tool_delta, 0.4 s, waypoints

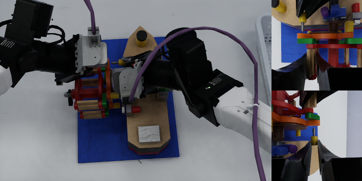R -16 708 348, -85 42 31, -6 -68 73, 12. L -93 709 331, 75 64 16, 6 17 -98, 13. Camera 860, 1 93 37, 100 -1 0

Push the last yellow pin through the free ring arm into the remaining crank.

R504506496498500499488 L500501500500500500487
